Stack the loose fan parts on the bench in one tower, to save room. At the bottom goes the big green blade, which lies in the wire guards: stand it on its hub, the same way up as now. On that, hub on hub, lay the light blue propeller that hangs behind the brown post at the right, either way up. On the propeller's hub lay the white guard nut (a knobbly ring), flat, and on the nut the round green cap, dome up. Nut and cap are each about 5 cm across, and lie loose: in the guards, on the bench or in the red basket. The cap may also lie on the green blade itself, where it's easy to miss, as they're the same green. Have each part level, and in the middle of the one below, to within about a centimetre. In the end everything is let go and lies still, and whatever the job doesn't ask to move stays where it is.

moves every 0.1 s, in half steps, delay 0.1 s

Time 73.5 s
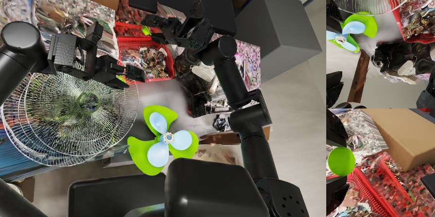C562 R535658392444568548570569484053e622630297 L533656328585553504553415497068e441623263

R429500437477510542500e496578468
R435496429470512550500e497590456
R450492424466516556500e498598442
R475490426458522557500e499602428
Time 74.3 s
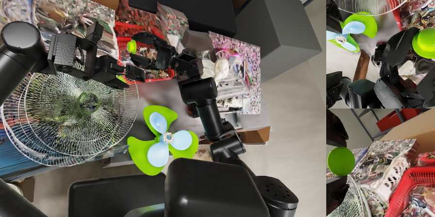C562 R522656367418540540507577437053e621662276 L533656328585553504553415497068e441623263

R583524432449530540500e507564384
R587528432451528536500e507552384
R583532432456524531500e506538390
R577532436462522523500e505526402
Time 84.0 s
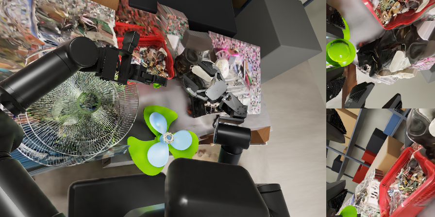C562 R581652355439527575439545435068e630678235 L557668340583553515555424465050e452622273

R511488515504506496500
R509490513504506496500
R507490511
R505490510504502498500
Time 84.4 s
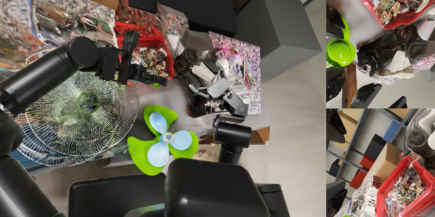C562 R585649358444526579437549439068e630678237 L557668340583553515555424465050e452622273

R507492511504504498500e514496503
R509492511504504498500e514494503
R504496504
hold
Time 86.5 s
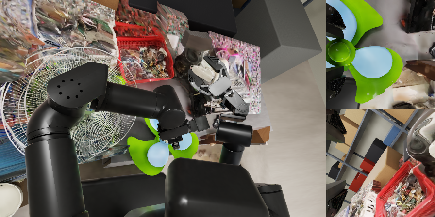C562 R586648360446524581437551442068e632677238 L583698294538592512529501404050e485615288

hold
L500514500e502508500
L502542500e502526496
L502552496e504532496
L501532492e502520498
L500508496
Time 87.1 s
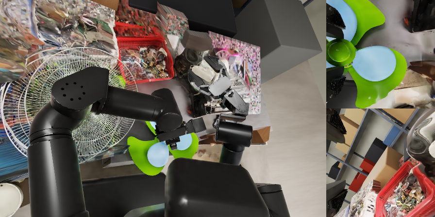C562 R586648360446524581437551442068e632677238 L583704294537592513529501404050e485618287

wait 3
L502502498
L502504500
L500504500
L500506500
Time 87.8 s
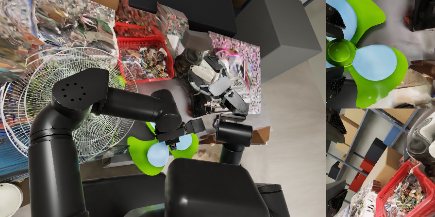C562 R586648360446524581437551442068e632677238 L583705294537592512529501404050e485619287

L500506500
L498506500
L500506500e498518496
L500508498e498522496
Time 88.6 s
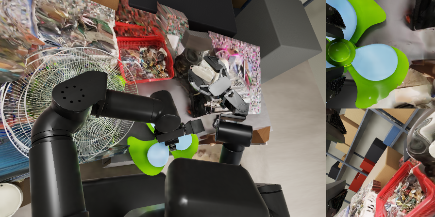C562 R586648360446524581437551442068e632677238 L583707294538592512529501404050e485622287

hold
hold
hold
L500500500500500500519
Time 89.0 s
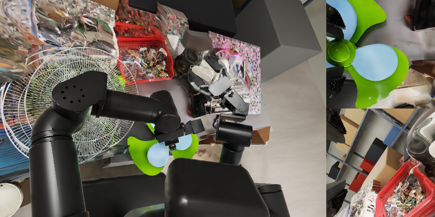C562 R586648360446524581437551442068e632677238 L583707294538592512529501404050e485622287

L500500500500500500519
L500500500500500500516
L500500500500500500508
hold
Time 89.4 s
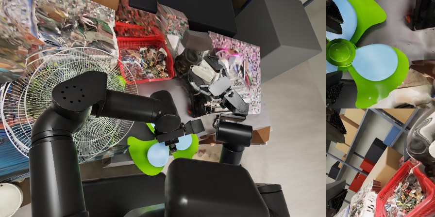C562 R586648360446524581437551442068e632677238 L583707294538592512529501404067e485622287

hold
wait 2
L492462501
L482424503
L459410513
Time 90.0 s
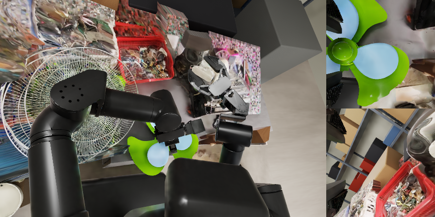C562 R586648360446524581437551442068e632677238 L582703293537592511529500404068e484620287

L435422515
L421428514
L423426512
L425426512
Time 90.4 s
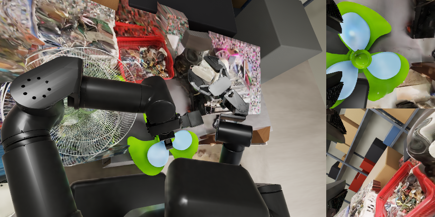C562 R586648360446524581437551442068e632677238 L569688295537592511529500404068e472610285

L425426512
L423426512
L423426512
L455454511
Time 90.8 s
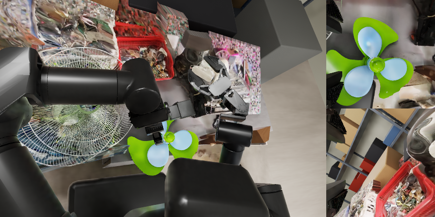C562 R586648360446524581437551442068e632677238 L554674296537592511529500404068e459602279

L485482507
hold
hold
hold
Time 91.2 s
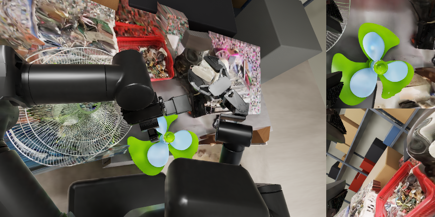C562 R586648360446524581437551442068e632677238 L550670297537592512529501404068e455600277

hold
hold
hold
hold
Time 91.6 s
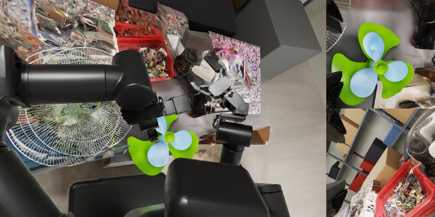C562 R586648360446524581437551442068e632677238 L550670297538592512529501404068e455600277

hold
hold
hold
hold
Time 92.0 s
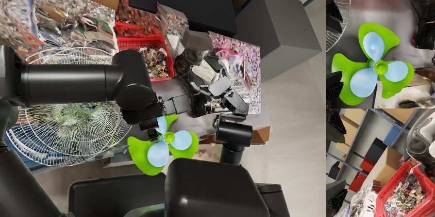C562 R586648360446524581437551442068e632677238 L550670297538592512529501404068e455600277

hold
hold
hold
hold
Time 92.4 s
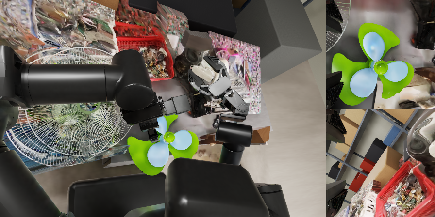C562 R586648360446524581437551442068e632677238 L550670297538592512529501404068e455600277

done
